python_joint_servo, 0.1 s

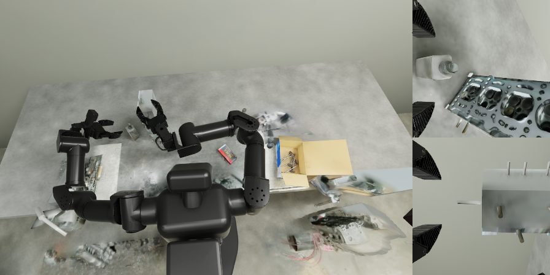R joints -93 -13 84 -114 87 -8 74, 493 201 431, 89 46 -5, -46 89 -3, 62. L joints -31 64 -10 -84 23 35 -70, 539 432 187, 47 -57 -67, -77 -64 0, 86. Camera -176 -46 1277, 48 -3 -88, -9 -100 -2
right.servo_j([-1.617, -0.226, 1.469, -1.993, 1.526, -0.137, 1.296])
right.gripper.move(0.062)
left.servo_j([-0.543, 1.113, -0.178, -1.461, 0.403, 0.616, -1.219])
left.gripper.move(0.086)

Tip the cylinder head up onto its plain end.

right.servo_j([-1.620, -0.225, 1.467, -1.996, 1.524, -0.138, 1.295])
left.gripper.move(0.087)
